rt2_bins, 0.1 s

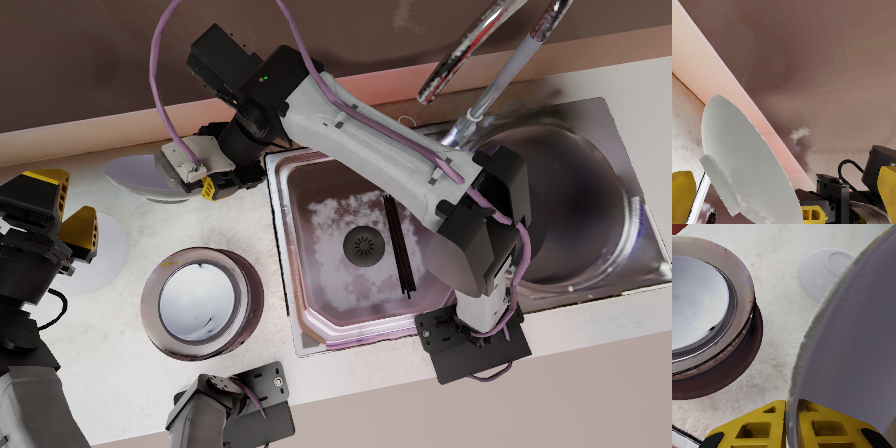R 316 138 210, -19 75 -63, 93 34 13, 4. L 325 287 275, 85 -47 -25, 9 -34 94, 94. Camera 98 3 699, 22 -7 -97, -29 -96 0

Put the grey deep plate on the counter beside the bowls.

0 130 127 121 123 118 133 255 129 135 121 137 139 129 0
